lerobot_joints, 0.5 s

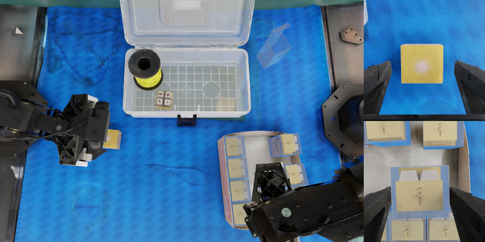R joints 29 13 4 10 93 -158, -190 -181 157, 3 -39 -92, -100 -8 0, 50. L joints -14 -19 59 7 28 -15, -52 198 77, -3 -40 -92, -100 8 0, 56. Camera -138 10 678, 20 0 -98, 1 -100 0
{"right_j1.pos": 28.8, "right_j2.pos": 12.9, "right_j3.pos": 4.3, "right_j4.pos": 9.7, "right_j5.pos": 93.5, "right_j6.pos": -157.6, "right_grip.pos": 81, "left_j1.pos": -13.8, "left_j2.pos": -19.2, "left_j3.pos": 58.6, "left_j4.pos": 7.3, "left_j5.pos": 27.6, "left_j6.pos": -15.4, "left_grip.pos": 89}

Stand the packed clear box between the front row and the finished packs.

{"right_j1.pos": 28.4, "right_j2.pos": 14.4, "right_j3.pos": 5.2, "right_j4.pos": 10.2, "right_j5.pos": 94.1, "right_j6.pos": -158.1, "right_grip.pos": 63, "left_j1.pos": -13.7, "left_j2.pos": -18.8, "left_j3.pos": 58.8, "left_j4.pos": 7.3, "left_j5.pos": 27.6, "left_j6.pos": -15.2, "left_grip.pos": 90}
